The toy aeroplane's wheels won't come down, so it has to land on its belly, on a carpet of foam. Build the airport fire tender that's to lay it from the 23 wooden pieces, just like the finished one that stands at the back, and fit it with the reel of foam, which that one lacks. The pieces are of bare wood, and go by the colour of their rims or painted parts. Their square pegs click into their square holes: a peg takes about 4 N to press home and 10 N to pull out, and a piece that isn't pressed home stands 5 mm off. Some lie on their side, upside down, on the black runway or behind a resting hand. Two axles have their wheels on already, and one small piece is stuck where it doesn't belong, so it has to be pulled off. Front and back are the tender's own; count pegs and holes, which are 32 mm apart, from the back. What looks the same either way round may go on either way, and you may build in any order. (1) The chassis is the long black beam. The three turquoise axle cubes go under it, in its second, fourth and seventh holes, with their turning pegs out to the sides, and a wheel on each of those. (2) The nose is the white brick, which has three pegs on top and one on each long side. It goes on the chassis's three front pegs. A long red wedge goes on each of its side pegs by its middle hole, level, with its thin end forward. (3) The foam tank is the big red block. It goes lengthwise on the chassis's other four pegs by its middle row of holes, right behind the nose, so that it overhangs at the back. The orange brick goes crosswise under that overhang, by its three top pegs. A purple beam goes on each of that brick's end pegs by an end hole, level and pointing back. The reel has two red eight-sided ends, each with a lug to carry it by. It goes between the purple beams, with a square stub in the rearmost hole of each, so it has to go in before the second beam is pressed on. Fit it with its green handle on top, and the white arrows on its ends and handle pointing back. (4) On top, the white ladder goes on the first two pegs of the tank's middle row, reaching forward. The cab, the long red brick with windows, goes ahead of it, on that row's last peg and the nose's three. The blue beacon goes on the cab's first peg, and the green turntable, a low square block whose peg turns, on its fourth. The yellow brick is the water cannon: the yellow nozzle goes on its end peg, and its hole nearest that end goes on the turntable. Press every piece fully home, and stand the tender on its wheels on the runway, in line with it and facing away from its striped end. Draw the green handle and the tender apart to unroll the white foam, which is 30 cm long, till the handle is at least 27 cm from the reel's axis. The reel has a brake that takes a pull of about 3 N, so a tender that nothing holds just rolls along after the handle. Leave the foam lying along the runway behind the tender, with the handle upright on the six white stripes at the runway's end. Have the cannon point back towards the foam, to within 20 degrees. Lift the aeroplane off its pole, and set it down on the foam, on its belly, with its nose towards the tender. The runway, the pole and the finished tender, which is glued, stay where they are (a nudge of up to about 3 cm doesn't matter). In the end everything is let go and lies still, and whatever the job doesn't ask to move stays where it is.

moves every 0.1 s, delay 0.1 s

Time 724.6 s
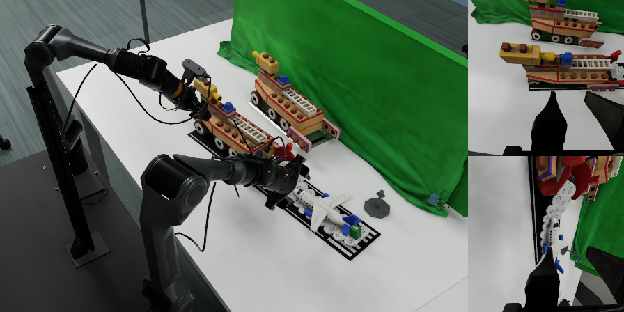C542 R536721465550573547553431550069 L473707522544581538566499425061

R486496476497502503508 L481498493500499502509
R488498478497502503500 L483499494
R491501482497501503500 L486501497
R492503484497501503510 L488502498500499501515
R492504486497501503510 L489502498500499501515
